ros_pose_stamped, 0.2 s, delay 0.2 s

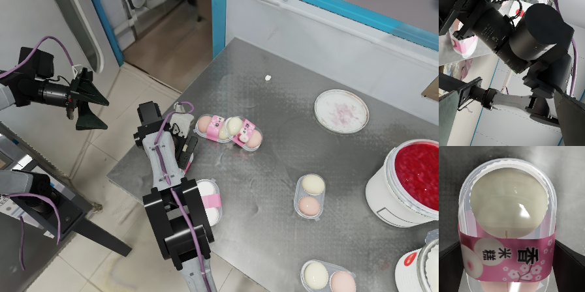R 319 81 34, 41 6 -91, 16 -99 0, 74. L 259 239 226, 53 -78 -33, 33 -18 93, 87. Camera 63 -255 823, 41 27 -87, 55 -83 0
right_pose: {position: {x: 0.3187, y: 0.0812, z: 0.0340}, orientation: {x: -0.974, y: -0.078, z: -0.214, w: 0.015}}
right_gripper: {position: 0.0743}
left_pose: {position: {x: 0.2590, y: 0.2393, z: 0.2265}, orientation: {x: 0.758, y: 0.306, z: 0.122, w: 0.564}}
left_gripper: {position: 0.0870}

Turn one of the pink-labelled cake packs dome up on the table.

right_pose: {position: {x: 0.3181, y: 0.0799, z: 0.0320}, orientation: {x: -0.974, y: -0.079, z: -0.211, w: 0.009}}
right_gripper: {position: 0.0870}
left_pose: {position: {x: 0.2590, y: 0.2393, z: 0.2265}, orientation: {x: 0.758, y: 0.306, z: 0.121, w: 0.564}}
